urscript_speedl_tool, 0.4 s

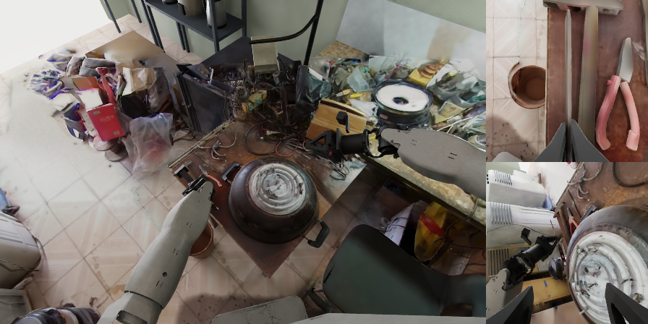R 211 626 436, -82 52 25, 56 82 13, 60. L -196 853 406, -27 86 44, 71 -14 69, 5. Base. Head -12 58. Camera 915, -2 85 53, 100 2 0

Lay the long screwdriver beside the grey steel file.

speedl(in_tool([0.000, 0.000, -0.002, 0.00, 0.00, 0.00]), a=5) # right
rq_move(85) # right
speedl(in_tool([-0.014, 0.006, -0.001, 0.00, -0.02, -0.01]), a=5) # left
rq_move(255) # left
set_base([0.000, 0.000, 0.000])
set_head([0.00, 0.00])
